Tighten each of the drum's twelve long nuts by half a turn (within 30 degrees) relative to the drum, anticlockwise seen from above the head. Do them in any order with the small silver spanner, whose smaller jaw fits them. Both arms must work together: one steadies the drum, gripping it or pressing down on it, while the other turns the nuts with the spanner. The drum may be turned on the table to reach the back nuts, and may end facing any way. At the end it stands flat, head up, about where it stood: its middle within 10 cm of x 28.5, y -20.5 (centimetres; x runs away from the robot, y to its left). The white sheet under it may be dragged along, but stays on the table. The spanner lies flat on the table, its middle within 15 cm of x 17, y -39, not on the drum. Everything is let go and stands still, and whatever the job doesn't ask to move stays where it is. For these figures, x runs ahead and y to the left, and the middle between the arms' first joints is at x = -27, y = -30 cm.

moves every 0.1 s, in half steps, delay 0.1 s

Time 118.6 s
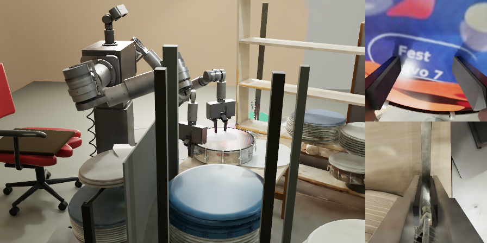C520 R507714699496600491419502559006e497602636 L548698744501600499409501459050e504654803

R488498481496516501500
R487498479494516503500
R496498474493512504500
R502496469491510505500
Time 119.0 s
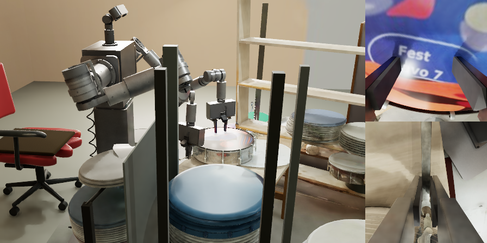C520 R504714695493599488425503567006e497598636 L548698744501600499409501459050e504654803

R515498465494510503500e499476496
R525500462499510501500e500466492
R533498456500510497500
R537498461503510494500
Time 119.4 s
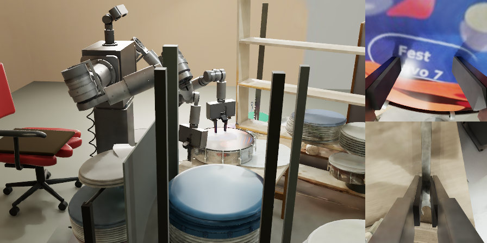C520 R507714688490599486431503572006e497594634 L548698744501600499409501459050e504654803

R536500468506508495500
R534502475509508495500e503476473
R525500483506506497500e499478490
R519498488
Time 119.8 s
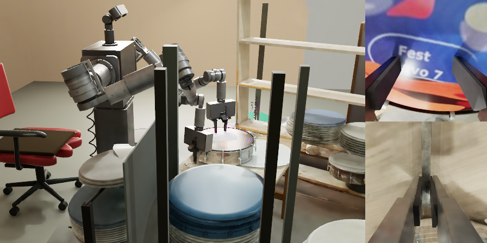C520 R514715682493599491435502576006e498591628 L548698744501600499409501459050e504654803

R509500498
R504500502
hold
hold
